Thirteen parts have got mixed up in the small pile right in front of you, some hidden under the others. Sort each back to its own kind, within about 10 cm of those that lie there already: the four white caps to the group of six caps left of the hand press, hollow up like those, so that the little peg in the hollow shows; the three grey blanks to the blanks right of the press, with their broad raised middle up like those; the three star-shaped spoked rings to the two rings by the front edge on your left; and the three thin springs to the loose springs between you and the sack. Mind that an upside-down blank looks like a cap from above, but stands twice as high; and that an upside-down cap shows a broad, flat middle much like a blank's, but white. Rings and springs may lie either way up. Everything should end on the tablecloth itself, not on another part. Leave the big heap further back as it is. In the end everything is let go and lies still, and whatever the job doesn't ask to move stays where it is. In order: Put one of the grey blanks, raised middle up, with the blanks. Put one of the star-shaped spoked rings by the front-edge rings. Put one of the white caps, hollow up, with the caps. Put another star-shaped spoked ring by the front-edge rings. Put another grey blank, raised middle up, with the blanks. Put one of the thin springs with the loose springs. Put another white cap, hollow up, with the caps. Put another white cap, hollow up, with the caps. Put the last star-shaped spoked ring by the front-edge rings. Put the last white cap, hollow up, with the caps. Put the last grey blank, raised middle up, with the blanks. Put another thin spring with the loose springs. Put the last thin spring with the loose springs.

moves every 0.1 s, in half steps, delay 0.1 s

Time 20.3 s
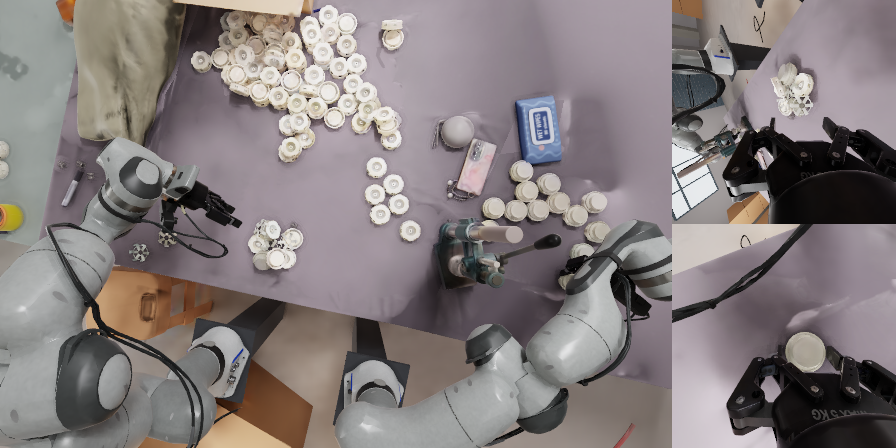C586 R663755207470588463423500564076e582671172 L417727254558569457450572548083e396601196

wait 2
R500474500505500496500 L510528494496504502500
R503456502506500494500 L520556489492506505500
R497450498508500495500 L520548493494504503500
R485436494510500494500 L523546493496502502500
R489438491513498489500 L525548485496502502500
R466424482516496489500 L535560472
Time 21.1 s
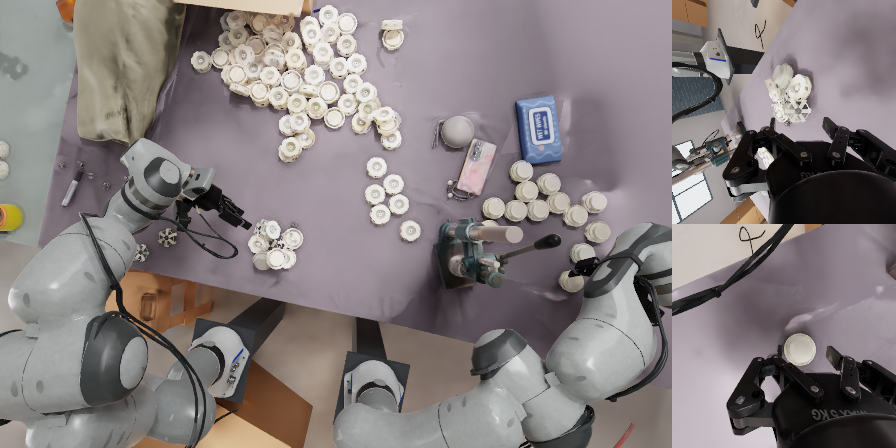C586 R664744207475592470423500563076e577649175 L421737252554569452450573547083e398605201

R456440481510496494500 L525540485
R437446472509494496500 L518516490
R422454463509490496500 L513510487501498498460
R389436451509488496500 L521524480498498499460
R376438450509486496500 L515518490500500500460
